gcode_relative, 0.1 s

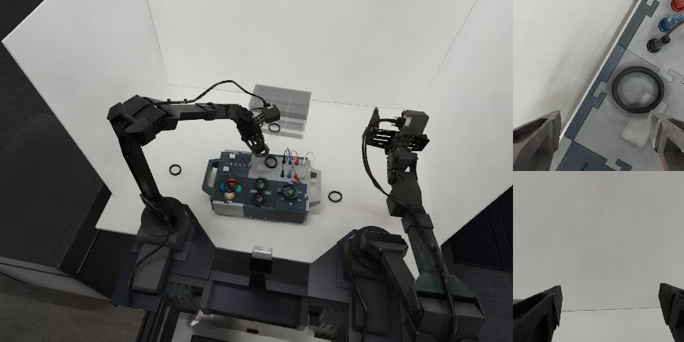R 293 -284 373, 100 4 -3, 4 -100 -6, 67. L 312 64 148, 18 -36 -92, -87 -50 2, 61. Camera -340 -30 976, 55 9 -83, 16 -99 0

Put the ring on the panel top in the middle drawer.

T2 G91 G1 X-1.9 Y-3.0 Z0.0 A0.0 B-0.3 C-1.0 S61.4
